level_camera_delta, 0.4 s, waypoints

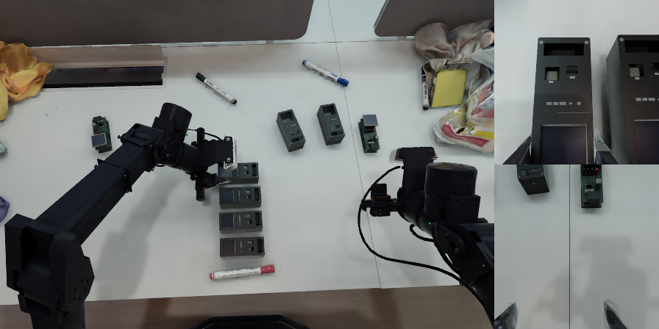R 292 615 195, -2 82 57, 100 0 4, 56. L -51 714 272, 64 77 4, 4 1 -100, 39. Camera 756, 1 93 38, 100 -1 0

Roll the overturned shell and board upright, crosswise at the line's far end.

R488503512501500499501 L501499499500501500497
